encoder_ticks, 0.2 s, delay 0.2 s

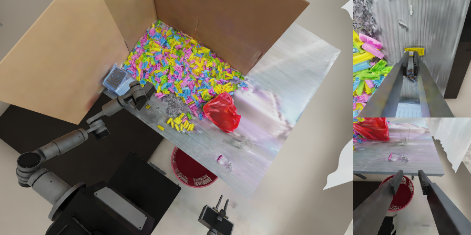R joints 65 -69 -68 -139 28 65 2, 317 -407 116, 79 -1 -61, 1 -100 3, 31. L joints -133 -96 116 -67 -19 106 63, 520 255 38, 0 -9 -100, -100 4 0, 9. Camera 391 -46 1232, 13 9 -99, 57 -82 0
2786,1268,1272,466,2366,2785,2071,31,540,953,3373,1280,1837,3253,2760,9

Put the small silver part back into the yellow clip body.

2786,1268,1272,466,2366,2785,2071,30,547,954,3374,1275,1840,3253,2761,0
